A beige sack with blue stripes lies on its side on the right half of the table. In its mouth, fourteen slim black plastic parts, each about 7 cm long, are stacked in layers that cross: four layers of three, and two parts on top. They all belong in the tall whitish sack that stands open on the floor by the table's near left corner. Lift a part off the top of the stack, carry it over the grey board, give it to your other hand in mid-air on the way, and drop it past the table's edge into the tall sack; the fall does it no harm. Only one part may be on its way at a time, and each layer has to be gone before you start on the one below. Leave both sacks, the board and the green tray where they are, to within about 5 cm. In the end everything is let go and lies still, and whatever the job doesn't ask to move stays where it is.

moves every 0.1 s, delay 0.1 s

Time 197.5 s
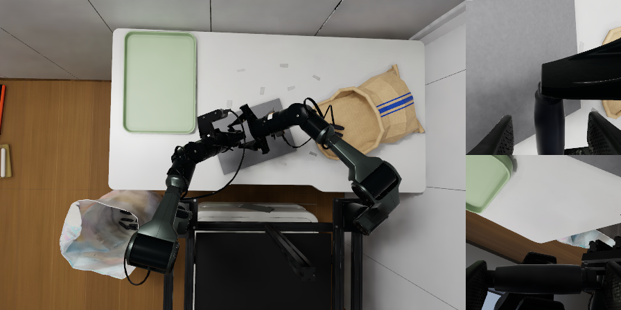C586 R515734272428567483546529416071 L517734274558575532575436517044

hold
hold
L500500499500500500460
L500500500500500500460
L500500500500500500472
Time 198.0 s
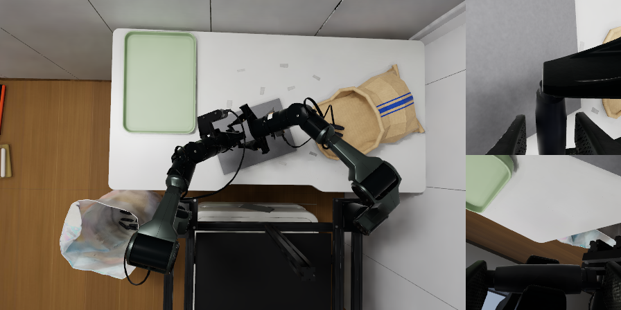C586 R515734272427567483546529416071 L517734274558576531575436517022

L500499500500500500488
L500499500500500500488
L500499500500500500488
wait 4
R502500500500500500530 L494499499
R504500501500500500530 L489499496
R509501502499500500524 L477499495
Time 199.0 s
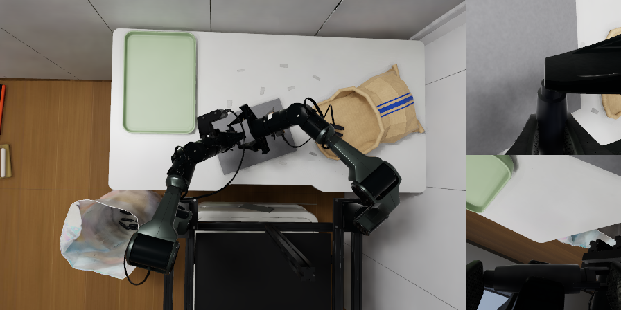C586 R515734272427567483547529416095 L515734274557576532575436518014

R514501504499500500505 L468500492
R520503505 L462502493
R524505506 L460503494500501500490
R526507505 L460504495499500501490
R527508504501499499500 L460504495498498502490
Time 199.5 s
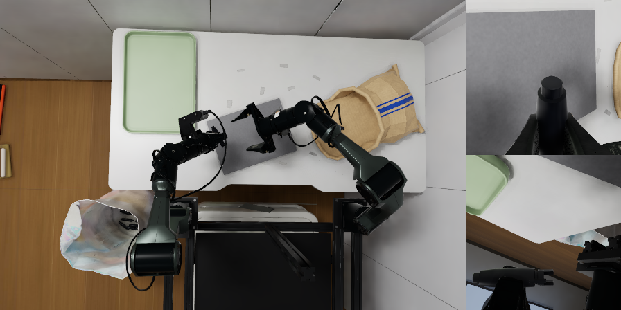C586 R522735274427566482546528416099 L500735273556576533575436519014

R527508503503498498500 L460506494496497503490
R527508503504497497500 L459506494495496503490
R528509502505496495500 L459506494494494503490
R530511502505495493500 L458505495494493504490
R531512501506494491500 L458505495494493504490
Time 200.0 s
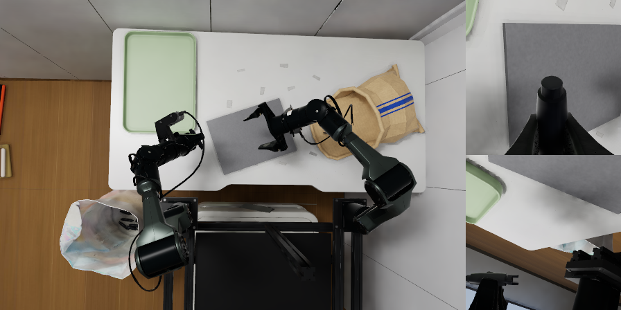C586 R531737274429569482549529418099 L484737272550580532576441529014

R531513501507494491500 L458505494494492504490
R531513501507493490500 L459505492494492504490
R531513501507493490500 L459505491493492504490
R531512502507493490500 L459505489493492504490
R531512501507493490500 L459505488493491504490
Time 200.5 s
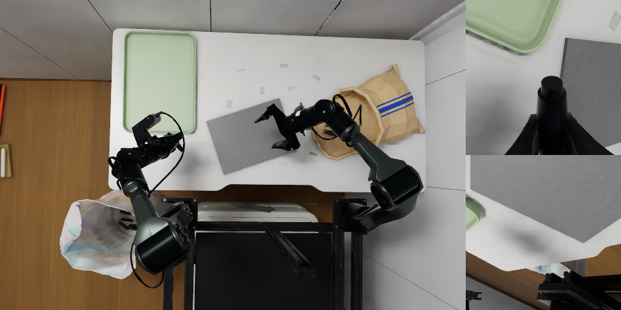C586 R543741275440578483560530426099 L465740269540587531576450543014

R531512501508493490500 L459505486493491504490
R532513501508493490500 L459506485493491504490
R532513502508493490500 L460506484493491504490
R532513504508493490500 L461506482493491504490
R531512505508494490500 L462506481493491504490
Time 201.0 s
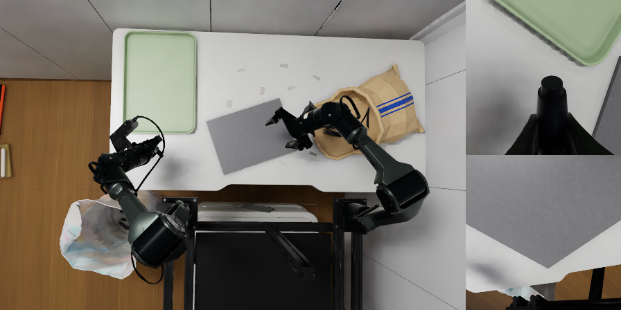C586 R553744274450585485569528433099 L450742264530591527573459555014

R531512505508494491500 L462506479493491504490
R531512505508494491500 L463506477493491504490
R531512505509494490500 L463506476493491504490
R531512506509493490500 L463506475494491505490
R531512506509493490500 L464506474494490505490
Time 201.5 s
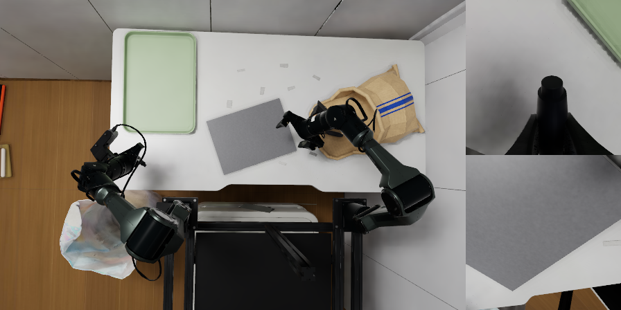C586 R564747274462591488578525442099 L435745255522595522568469567014

R531512506509493490500 L464506472494490506490
R531511506509494491500 L464506471494490506490
R531511506509494491500 L465506470493490506490
R531511506509493491500 L466506469493490506490
R531511507509493490500 L467506467493490506490
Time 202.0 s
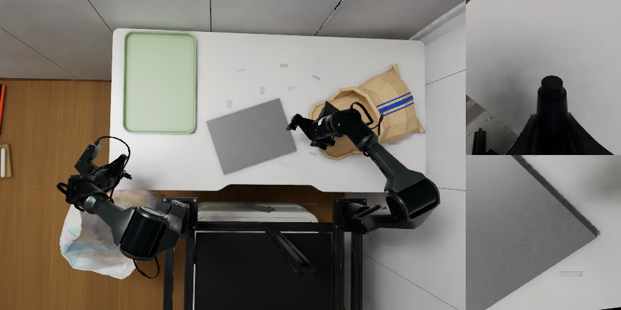C586 R574750274473596493585520451099 L422748244514598515560480578014

R531511507509493490500 L468506466494491506490
R531511507509493490500 L470506465494491506490
R531510506509493491500 L471506464494491506490
R530511506509493491500 L472506463493490506490
R530511506509493491500 L473506462493490507490
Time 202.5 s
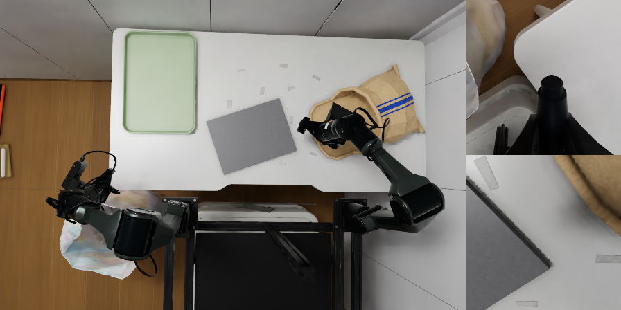C586 R585754275485599500591514460099 L411751230506600507551491586014

R529511507509492490500 L475505461493490507490
R529511507509492490500 L476505460494490507490
R529511507509492491500 L477505459494490506490
R529512507509493491500 L477505458493491506490
R528512507508494492500 L478505458493491506490
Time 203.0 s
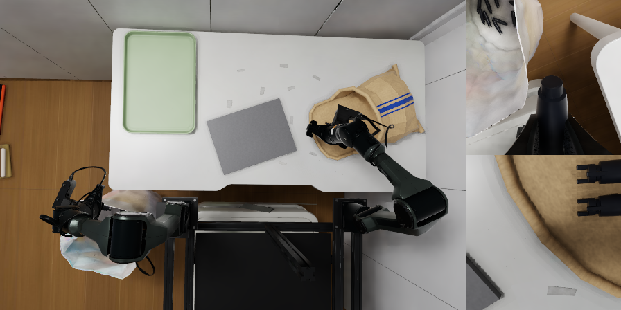C586 R596758276497600509595506470099 L403754215498600499539502592014

R527512507508494493500 L480505458494492506490
R526512506507495494500 L482504458495493505490
R523511506505496495500 L483503461496494505490
R517509505504497497500 L486502470497496504490
R513507504503498498500 L488502475498498503490
